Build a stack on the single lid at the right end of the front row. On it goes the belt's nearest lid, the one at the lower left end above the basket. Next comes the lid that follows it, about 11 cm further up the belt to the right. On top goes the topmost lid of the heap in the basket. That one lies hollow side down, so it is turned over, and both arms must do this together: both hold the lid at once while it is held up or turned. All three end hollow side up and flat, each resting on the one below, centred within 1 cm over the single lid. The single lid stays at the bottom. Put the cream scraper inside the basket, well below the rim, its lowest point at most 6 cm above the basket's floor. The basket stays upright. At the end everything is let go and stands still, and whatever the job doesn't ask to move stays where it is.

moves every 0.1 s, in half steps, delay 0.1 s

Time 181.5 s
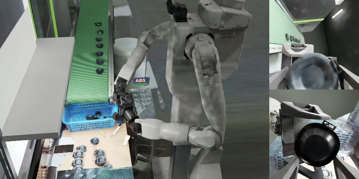C535 R478777605504504400402478496053e528730744 L477769609451472582519404479075e602766521 E494561

L501502486
L503502486
L502502490498500498495
L502504494498500498495
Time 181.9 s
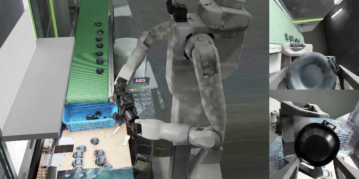C535 R478777605503503400402478496053e528730744 L478769608451472583520404479072e602766521 E494561

L504504498500500498490
L502502498500500500490
L502500498500500500490
L502498496500500500490
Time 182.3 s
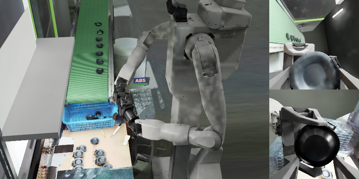C535 R478776605504503400402479496053e528730744 L478770608451473583519404480065e603765520 E494561

L502498498500500500495
L502500498500500500495
L502500498500500498495
L502498498500500500505
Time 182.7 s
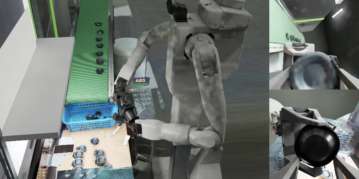C535 R478777604504503400402479495053e528730744 L478770608451472583519404479065e603765520 E494561

L500498498
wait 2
R500498500500500500516
R500498500500500500516
R500496500500500500511 L500498500500500500505
R502494500
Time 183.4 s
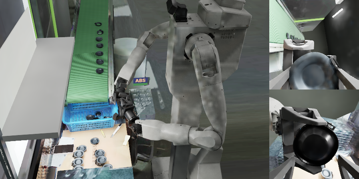C535 R478777605504504400402479495068e528730744 L478770608451473583519404480062e603765520 E494561

R502494500 L500496502
R500496500 L500496502
R501506520506502498500 L511510475496502500500
R502516540512504497500 L522522451492502502500
R500520552512506497500 L525532437488502503500
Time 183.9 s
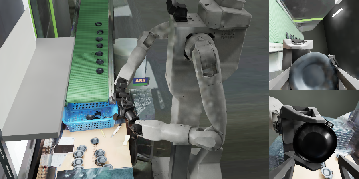C535 R478778607503507400402480495068e529729745 L480771604452473584520404480062e603764517 E494561

R503542534522510493500 L508542448478506507500
R506560510530512489500 L492546464468510511500
R514568495534510489495 L475542467465510514500
R513562487532510489495 L471534467465510516500
